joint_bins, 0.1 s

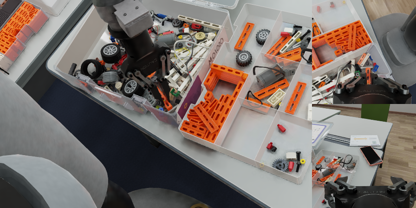R joints -107 80 74 136 12 -34 -46, 301 -333 183, 79 19 -58, 26 -97 3, 101. L joints 138 70 -67 -106 -55 19 27, 274 39 28, -25 -20 -95, -89 44 14, 10. Camera 67 -355 715, 24 50 -84, 50 -80 -33

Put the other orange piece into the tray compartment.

128 128 128 128 128 128 128 255 128 128 128 128 128 128 128 0
